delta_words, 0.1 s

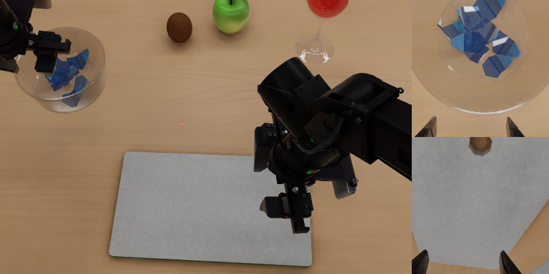R 58 626 257, -33 94 2, 9 5 -99, 56. L -305 601 459, 0 99 16, 99 2 -13, 55. Camera 722, -3 88 48, 100 4 0

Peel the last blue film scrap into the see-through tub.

R tipaway 0 L up 5 near 11 tipaway 0 open 1
